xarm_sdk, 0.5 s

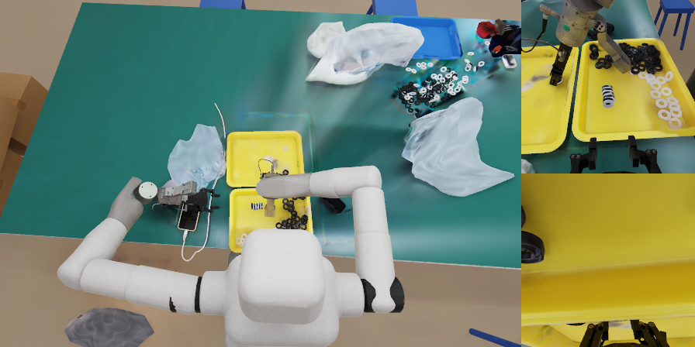R 469 2 18, 49 -5 -87, 9 100 -1, 26. L 324 226 114, 2 -87 -50, -100 -3 0, 39. Camera 16 45 1226, 36 1 -93, 0 -100 -1
right.set_servo_cartesian([468.8, 1.5, 18.1, -179.6, 29.4, 175.0])
right.set_gripper_position(318)
left.set_servo_cartesian([324.4, 226.3, 114.3, -179.9, -60.2, -88.7])
left.set_gripper_position(477)

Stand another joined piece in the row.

right.set_servo_cartesian([444.8, 1.0, 65.8, -179.7, 11.1, 157.8])
right.set_gripper_position(228)
left.set_servo_cartesian([324.2, 226.2, 114.1, -179.9, -60.2, -88.7])
left.set_gripper_position(484)
